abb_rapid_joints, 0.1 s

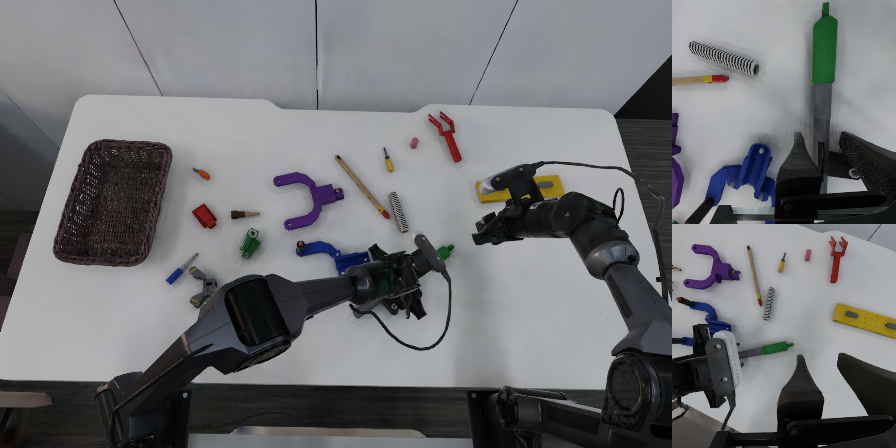R joints -7 82 -50 17 40 -43, 325 -301 174, 38 18 -91, 41 -91 -1, 45. L joints -64 136 -98 12 43 -15, 249 -138 30, 23 -16 -96, -82 -56 -10, 51. Camera -9 15 903, 41 -3 -91, -1 -100 3
T_ROB_R: MoveAbsJ [-7.5,82.0,-50.3,17.2,40.1,-43.0], vmax, fine, tool0;
T_ROB_R: g_MoveTo 45.2;
T_ROB_L: MoveAbsJ [-64.1,136.2,-98.3,12.5,42.6,-14.9], vmax, fine, tool0;
T_ROB_L: g_MoveTo 50.8;

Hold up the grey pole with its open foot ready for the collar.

T_ROB_R: g_MoveTo 46.0;
T_ROB_L: MoveAbsJ [-63.9,137.5,-99.1,12.6,40.9,-15.5], vmax, fine, tool0;
T_ROB_L: g_MoveTo 50.5;
